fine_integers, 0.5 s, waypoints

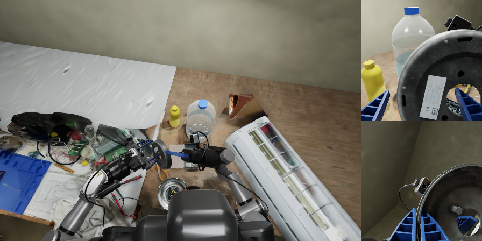R 353 69 312, 5 91 40, 39 36 -85, 5. L 401 138 252, 54 -84 -5, -84 -54 -1, 77. Camera 50 13 1150, 49 -1 -87, -3 -100 -1
35347,6865,31169,-11465,-1897,-3803,490,40105,13758,25218,16608,-9082,15913,7698

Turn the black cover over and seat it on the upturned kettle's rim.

35348,6861,31169,-11461,-1882,-3797,0,40139,13866,25249,16624,-9070,15928,3607
